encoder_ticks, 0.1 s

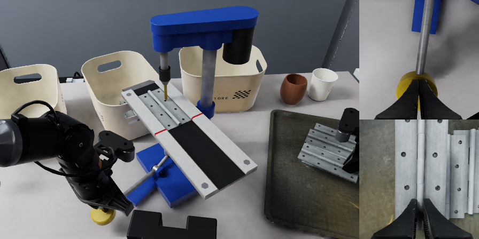R joints -26 98 -50 24 48 -102, 273 -403 69, 19 20 -96, 79 -61 3, 7. L joints -46 89 -47 0 47 -1, 213 133 74, 11 -8 -99, -60 -80 0, 0. Camera -116 6 597, 73 -5 -68, -7 -100 0
1752,3160,1475,2317,2596,884,7,1520,3059,1509,2052,2583,2031,0

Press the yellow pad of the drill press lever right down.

1832,3018,1404,2263,2754,1109,0,1524,3078,1532,2051,2550,2036,0
